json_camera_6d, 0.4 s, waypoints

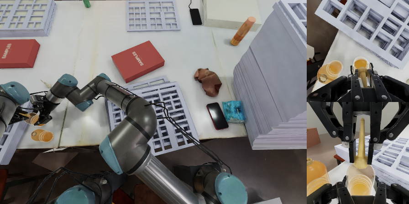R -635 93 746, -73 65 22, -59 -76 28, 60. L -633 67 682, -4 38 93, -45 -83 32, 25. Camera 804, 4 -38 -93
{"right": {"position": [-0.635, 0.093, 0.746], "rotation": [-0.349, -0.081, -0.934, -0.585, -0.759, 0.284], "gripper": 0.060}, "left": {"position": [-0.633, 0.067, 0.682], "rotation": [-0.890, 0.409, -0.201, -0.455, -0.832, 0.319], "gripper": 0.025}}

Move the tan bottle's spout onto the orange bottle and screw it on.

{"right": {"position": [-0.635, 0.093, 0.746], "rotation": [-0.347, -0.078, -0.935, -0.588, -0.758, 0.282], "gripper": 0.020}, "left": {"position": [-0.633, 0.068, 0.682], "rotation": [-0.947, -0.309, 0.090, 0.320, -0.874, 0.367], "gripper": 0.000}}
